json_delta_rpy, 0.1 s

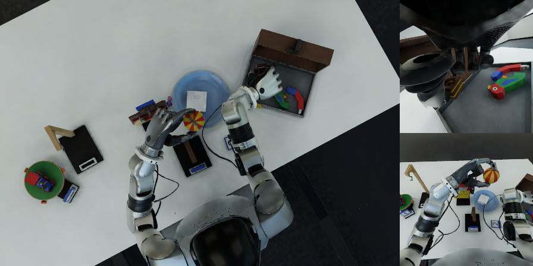R 357 -298 70, 60 -21 -77, 14 98 -16, 30, tips -6 -69 137, -7 -113 134, 5 -76 88, 19 -80 86, 30 -85 75. L 280 -44 282, -16 -95 -25, 76 -28 59, 48, tips -6 67 137, -7 129 135, 7 79 84, 22 81 85, 36 82 77. Camera 183 -22 1339, 6 -3 -100, -40 -92 0

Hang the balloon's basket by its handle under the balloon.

{"right": {"grip": 0.00}, "left": {"grip": 0.00}}
